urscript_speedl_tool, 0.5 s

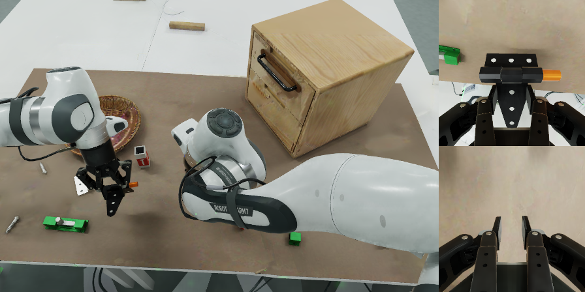R -91 747 420, -30 93 20, 8 -19 98, 27. L -286 726 350, 11 91 -40, 99 -5 16, 43. Camera 862, 0 82 57, 100 0 0

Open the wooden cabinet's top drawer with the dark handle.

speedl(in_tool([-0.043, 0.108, -0.051, -0.35, -0.25, 0.16]), a=5) # right
rq_move(164) # right
speedl(in_tool([0.057, -0.049, -0.060, 0.00, -0.01, 0.00]), a=5) # left
rq_move(159) # left
